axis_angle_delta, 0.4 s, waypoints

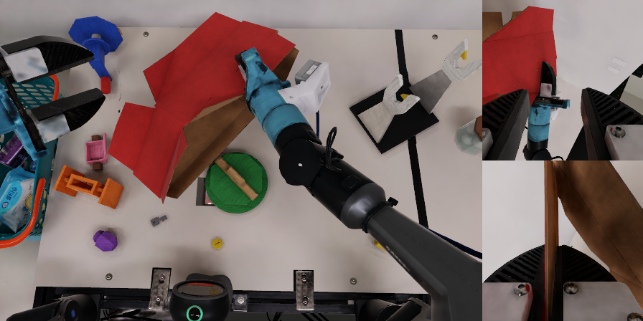R 431 -27 187, 85 36 -38, -28 -30 -91, 3. L 333 175 309, 62 -69 -37, 48 -4 87, 47. Camera 110 -32 700, 27 1 -96, 1 -100 -1

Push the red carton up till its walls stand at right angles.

right position: -4.3 2.2 1.7; rotation: -0.13 0.36 0.92 20.6; gripper: 0.0
left position: 0.0 0.0 0.0; gripper: 4.7
